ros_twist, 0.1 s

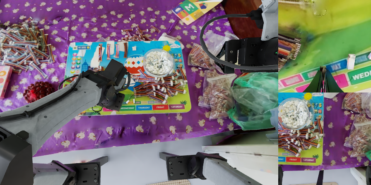R 278 -274 301, 46 2 -89, 1 -100 -1, 98. L 261 75 15, 7 -3 -100, -37 -93 0, 6. Camera 91 -6 612, 33 -5 -94, -6 -100 3

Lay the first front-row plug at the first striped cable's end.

right_twist: {linear: {x: 0.000, y: 0.000, z: 0.000}, angular: {x: 0.00, y: 0.00, z: 0.00}}
right_gripper: {position: 0.098}
left_twist: {linear: {x: 0.157, y: 0.035, z: 0.171}, angular: {x: -0.03, y: 0.01, z: -0.01}}
left_gripper: {position: 0.002}
